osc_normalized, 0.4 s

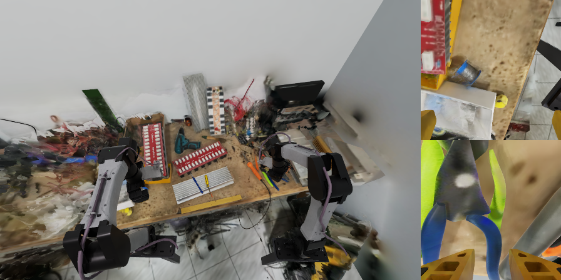R 329 -291 28, -1 -27 -96, 76 -63 17, 27. L 193 344 185, 5 0 -100, -92 -40 -4, 94. Camera -103 52 866, 62 2 -78, 2 -100 0

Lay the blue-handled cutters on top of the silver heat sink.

[0.001, 0.000, 0.000, 0.000, 0.000, 0.000, 0.44, 0.000, 0.000, 0.000, 0.000, 0.000, 0.000, -1.00]
